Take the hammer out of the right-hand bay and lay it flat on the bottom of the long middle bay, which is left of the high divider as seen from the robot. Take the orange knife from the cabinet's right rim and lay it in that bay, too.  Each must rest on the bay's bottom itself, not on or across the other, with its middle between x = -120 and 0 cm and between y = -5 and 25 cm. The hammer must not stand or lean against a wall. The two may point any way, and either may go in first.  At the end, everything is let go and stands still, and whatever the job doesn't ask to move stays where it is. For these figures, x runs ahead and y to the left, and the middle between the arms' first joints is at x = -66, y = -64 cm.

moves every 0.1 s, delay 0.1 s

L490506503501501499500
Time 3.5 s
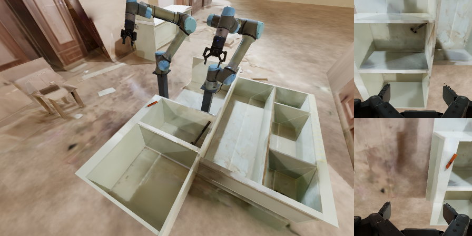C549 R395625558478588457587498451087 L554625470477588458587500451088

L481511506502502498500
L462523512504503497495
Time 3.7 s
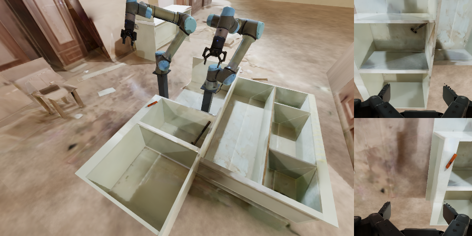C549 R395625558478588457587498451087 L553626471477588459587500450088

L452529515505504496495
L441536518506505495491
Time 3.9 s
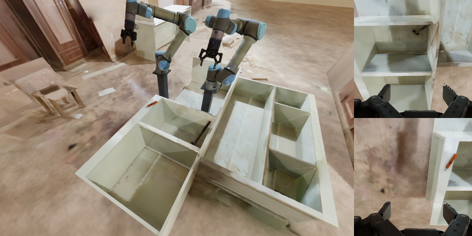C549 R395625558478588457587498451087 L546630473478589461586499449085

L440537518506506495500
L438538518506506495492
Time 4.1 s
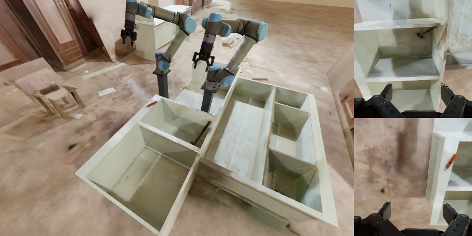C549 R395625558478588457587498451087 L535636476479592465584499446081

L438537519505506495500
L438537519506506495492
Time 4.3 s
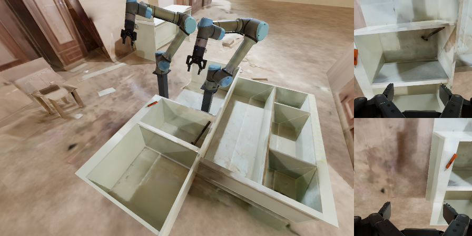C549 R395625558478588457587498451087 L524643479481593470582498443077

L438537519506506495495
L438537519506506495492
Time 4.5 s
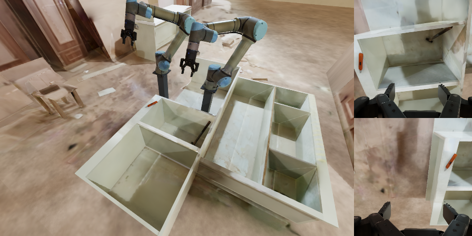C549 R395625558478588457587498451087 L513650483483595473580497439072

L437536519506505495500
L438536519506505495492
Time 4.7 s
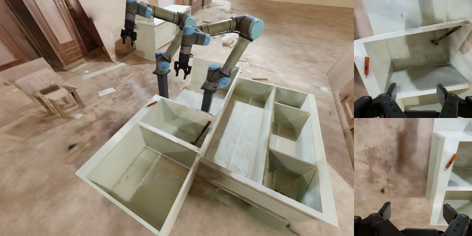C549 R395625558478588457587498451087 L502656486485596478577497436068

L438536519506505495495
L438536519506506495492
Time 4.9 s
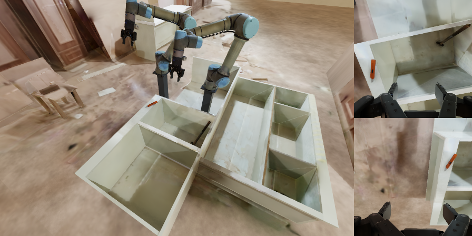C549 R395625558478588457587498451087 L491663490488598482575497434064

L438536519506506495500
L438536519506506496492
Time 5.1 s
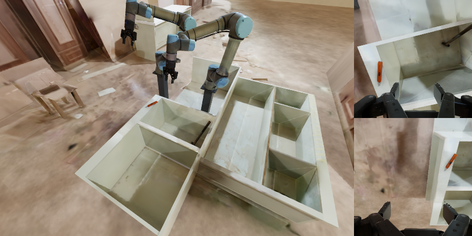C549 R395625558478588457587498451087 L480669493490599486573497431060

L438536519506506496495
L438537519506506495492
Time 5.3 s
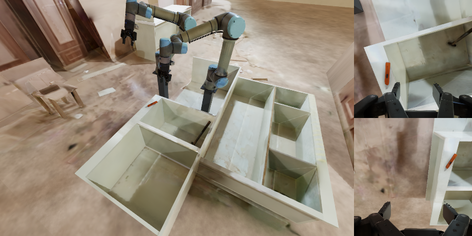C549 R395625558478588457587498451087 L469676496492599490570498429056

L438538519506506495500
L445544517505505495494
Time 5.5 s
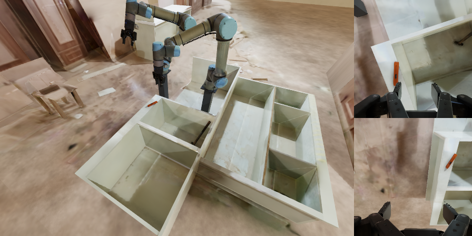C549 R395625558478588457587498451087 L458683500495600494567499426052

L452550515504504496500
L465557511503503497500
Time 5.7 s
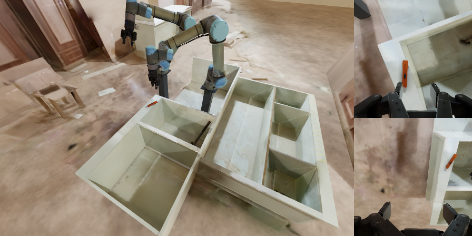C549 R395625558478588457587498451087 L448691503498600497565499424049

L474559509502503498500
L487550504
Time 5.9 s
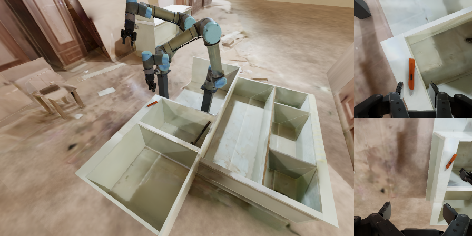C549 R395625558478588457587498451087 L441701505500600499564499423048

L494541503
L499521501
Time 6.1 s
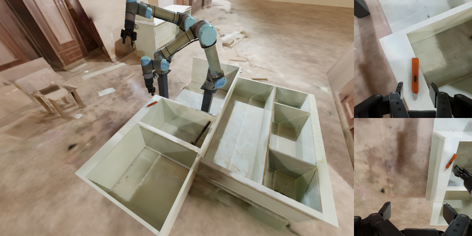C549 R395625558478588457587498451087 L439710505500600499563499422048

L499510501
hold
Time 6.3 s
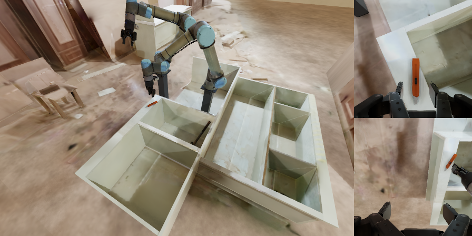C549 R395625558478588457587498451087 L439713505500600499563499422048

hold
L500510499
L500519498
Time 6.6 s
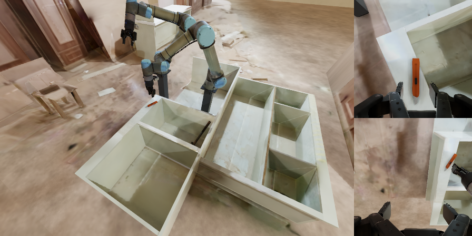C549 R395625558478588457587498451087 L439714505500600499563499422048

L500533497
L500540496501499500500
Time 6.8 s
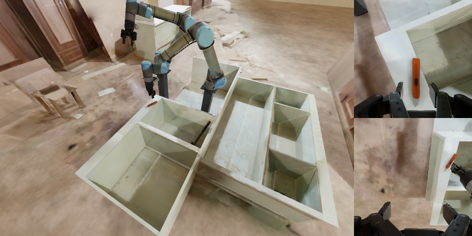C549 R395625558478588457587498451087 L439718505500600499563499422048

L500542497501499500495
L500539498500499500495
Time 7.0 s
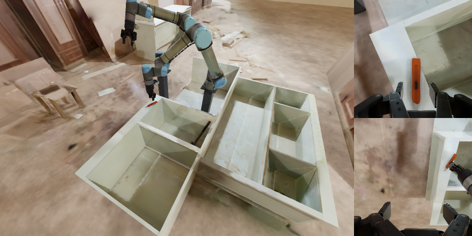C549 R395625558478588457587498451087 L439725504500600500563500422048

L501528500500500500492
L501520500
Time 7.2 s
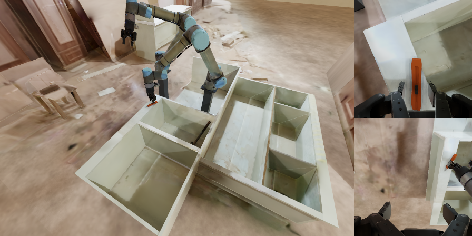C549 R395625558478588457587498451087 L439731504500600500563500423043

L501512500500500500493
L500511499
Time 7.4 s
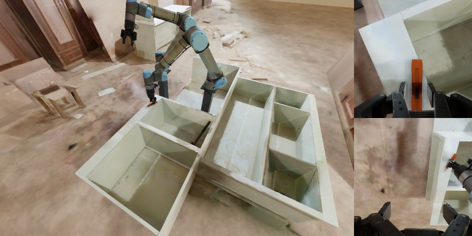C549 R395625558478588457587498451087 L439734504500600500563500422040

L501507499500500500461
L500503500500500500464
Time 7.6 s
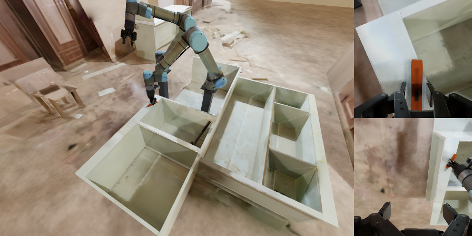C549 R395625558478588457587498451087 L439736504500600500563500423036

L500500500500500500465
L500500500500500500480
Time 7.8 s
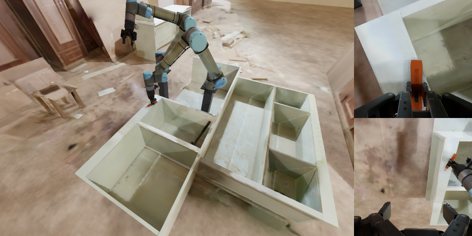C549 R395625558478588457587498451087 L439737504500600500563500423020

L500500500500500500481
L500500500500500500481
L500491500
L500483500
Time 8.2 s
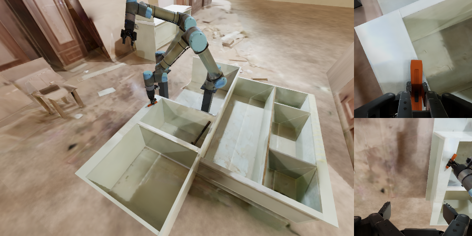C549 R395625558478588457587498451087 L439736504500600500563500423020

L500468500
L499460500
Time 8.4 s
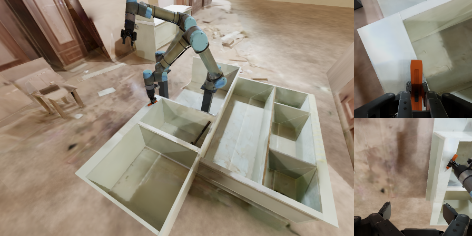C549 R395625558478588457587498451087 L439733504500600500563500423020

L499460500
L499467500
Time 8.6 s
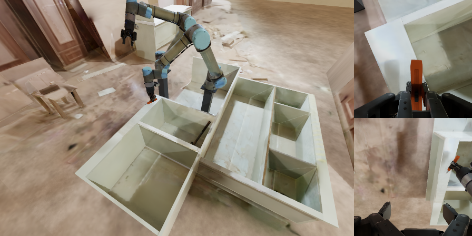C549 R395625558478588457587498451087 L439726504500600500563500423020

L499482500
L499491500
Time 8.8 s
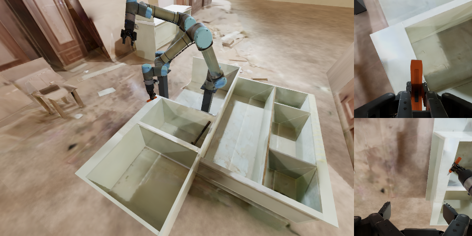C549 R395625558478588457587498451087 L439721504500600500563500423020

hold
hold
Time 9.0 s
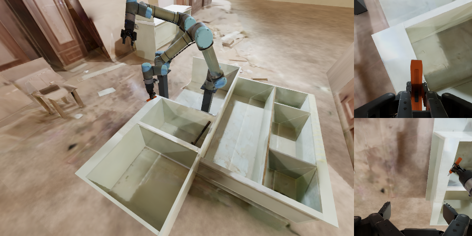C549 R395625558478588457587498451087 L439720504500600500563500423020

hold
L512499497
L525499495
L548499491
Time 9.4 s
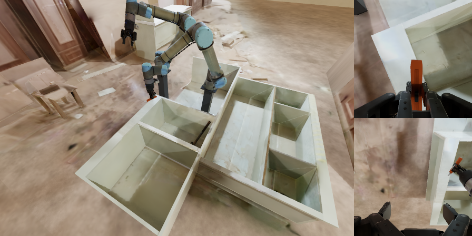C549 R395625558478588457587498451087 L441720504500600500563500423020

L561499489
L574499486
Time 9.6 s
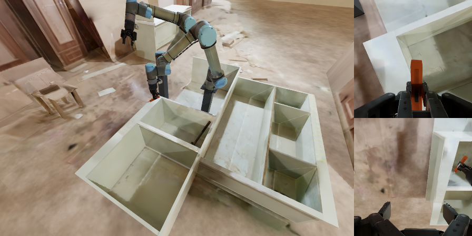C549 R395625558478588457587498451087 L450720502500600500563500423020

L576499485
L577499485
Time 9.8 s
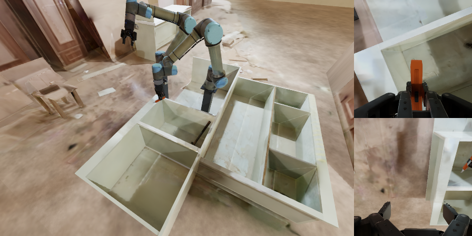C549 R395625558478588457587498451087 L463719500500600500563500423020

L576499486
L576499486
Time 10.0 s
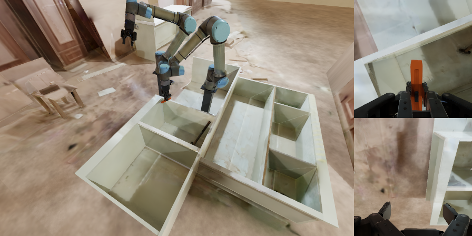C549 R395625558478588457587498451087 L477719497500600500563500423020

L577499486
L577499486
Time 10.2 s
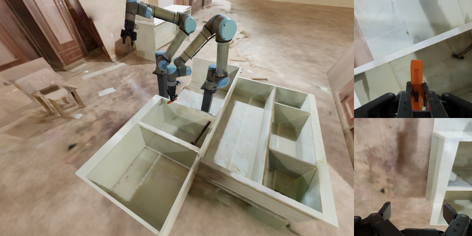C549 R395625558478588457587498451087 L490719495500600500563500423020

L577499486
L576499486
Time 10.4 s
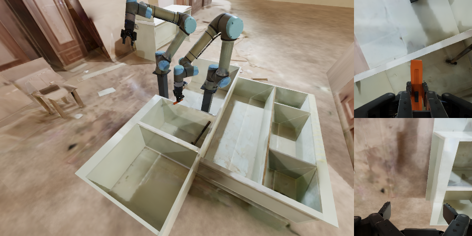C549 R395625558478588457587498451087 L504719492500600500563500423020

L577499486
L577499487
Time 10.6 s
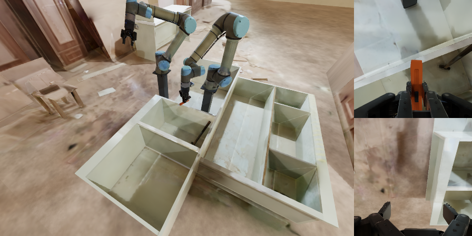C549 R395625558478588457587498451087 L518718490500600500563500423020

L577499487
L577500487
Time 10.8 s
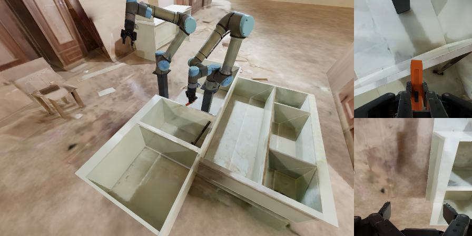C549 R395625558478588457587498451087 L532718487500600500563500423020

L577500486
L578500487
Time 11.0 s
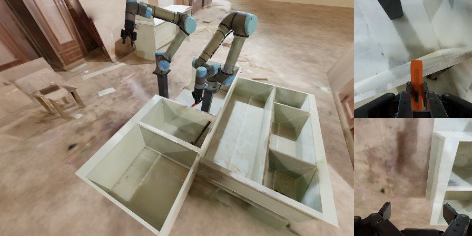C549 R395625558478588457587498451087 L546718485500600500563500423020

L577499487
L577500487
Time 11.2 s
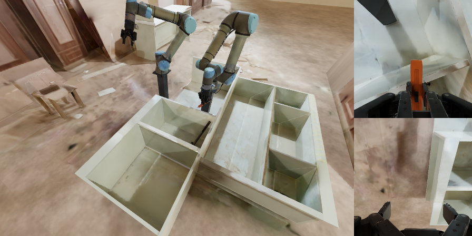C549 R395625558478588457587498451087 L559718482500600500563500423020

L577500487
L578502488
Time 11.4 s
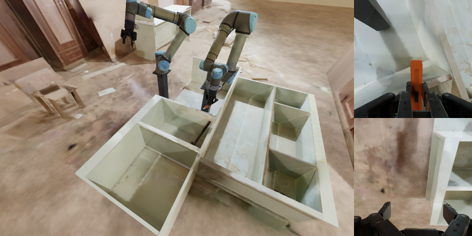C549 R395625558478588457587498451087 L573718480500600500563500423020

L577502488
L576507489
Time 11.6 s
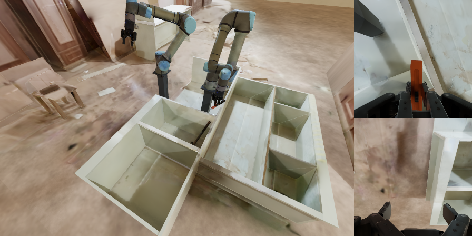C549 R395625558478588457587498451087 L587718477500600500563500423020

L576511491
L575519494
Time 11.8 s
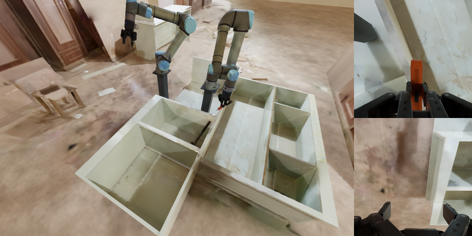C549 R395625558478588457587498451087 L601719475500600500563500423020

L575523496
L572530499
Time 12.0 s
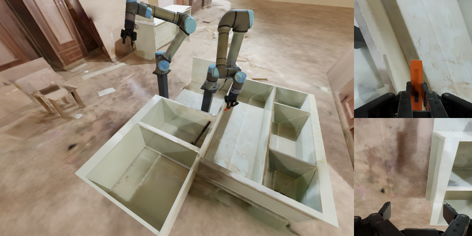C549 R395625558478588457587498451087 L615722474500600500563500423020

L570534502
L566541505
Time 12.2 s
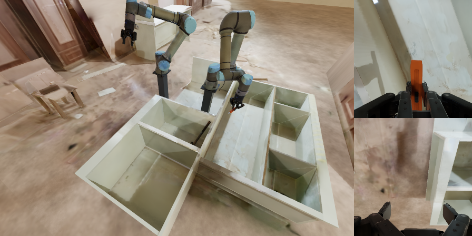C549 R395625558478588457587498451087 L628728474500600500563500423020

L564544507
L560549510
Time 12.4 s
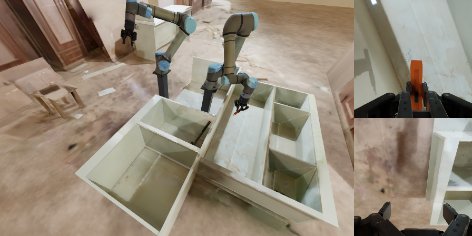C549 R395625558478588457587498451087 L639735475500600500563500423020

L557552511
L555555513
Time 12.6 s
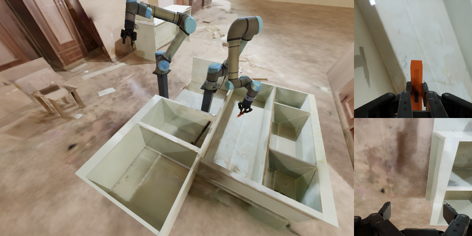C549 R395625558478588457587498451087 L650744476500600500563500423020

L554556513
L553556514
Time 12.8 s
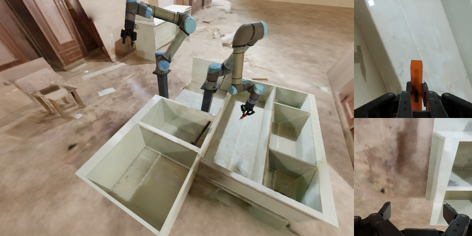C549 R395625558478588457587498451087 L660753478500600500563500423020

L553557514
L549558513
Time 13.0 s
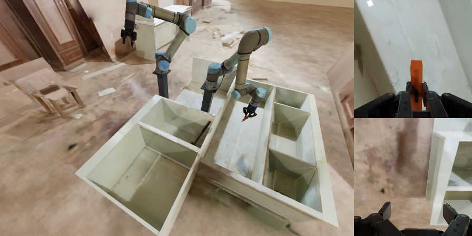C549 R395625558478588457587498451087 L670763481500600500563500423020

L546559513
L538562511
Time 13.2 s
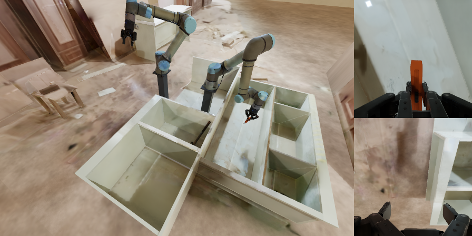C549 R395625558478588457587498451087 L679774483500600500563500423020

L533563510
L521566506
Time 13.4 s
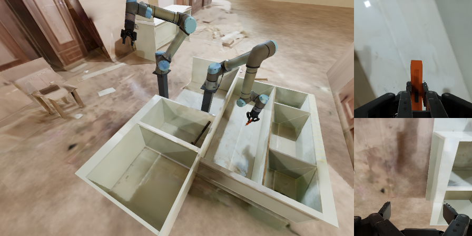C549 R395625558478588457587498451087 L685785485500600500563500423020

L513566505
L505566503
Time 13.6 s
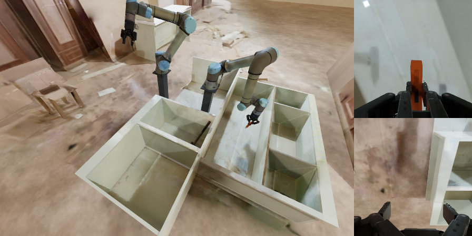C549 R395625558478588457587498451087 L689796485500600500563500423020

L502564503
L500553501
